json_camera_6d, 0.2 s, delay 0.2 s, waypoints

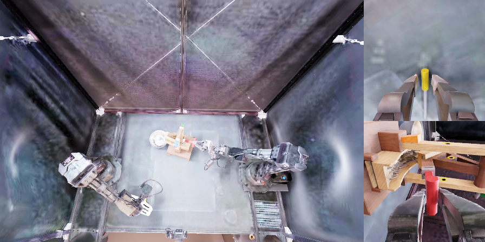R 75 133 1041, -91 -17 38, -27 -47 -84, 13. L -225 480 1014, 6 29 96, -88 -43 19, 20. Camera 1142, 1 -42 -91
{"right": {"position": [0.075, 0.133, 1.041], "rotation": [-0.317, 0.869, -0.380, -0.267, -0.466, -0.843], "gripper": 0.013}, "left": {"position": [-0.225, 0.480, 1.014], "rotation": [-0.467, 0.855, -0.226, -0.882, -0.431, 0.190], "gripper": 0.020}}

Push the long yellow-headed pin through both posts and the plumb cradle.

{"right": {"position": [0.075, 0.132, 1.040], "rotation": [-0.322, 0.867, -0.381, -0.269, -0.469, -0.841], "gripper": 0.001}, "left": {"position": [-0.224, 0.475, 1.004], "rotation": [-0.477, 0.851, -0.219, -0.876, -0.442, 0.190], "gripper": 0.000}}
